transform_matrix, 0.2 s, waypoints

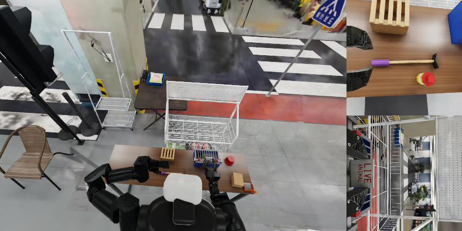R 451 -264 158, 100 -1 -9, -1 -100 -1, 55. L 351 137 148, 20 -26 -94, -98 0 -21, 34. Camera -51 58 1303, 64 0 -77, 4 -100 3
right matrix: 0.092 -0.008 0.996 0.451 -0.006 -1.000 -0.008 -0.264 0.996 -0.005 -0.092 0.158; gripper: 0.055
left matrix: -0.058 -0.978 0.202 0.351 -0.965 0.003 -0.261 0.137 0.255 -0.210 -0.944 0.148; gripper: 0.034

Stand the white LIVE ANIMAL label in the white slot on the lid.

right matrix: 0.092 -0.008 0.996 0.452 -0.006 -1.000 -0.008 -0.264 0.996 -0.005 -0.092 0.152; gripper: 0.015
left matrix: -0.058 -0.978 0.201 0.351 -0.965 0.004 -0.261 0.137 0.255 -0.209 -0.944 0.147; gripper: 0.035
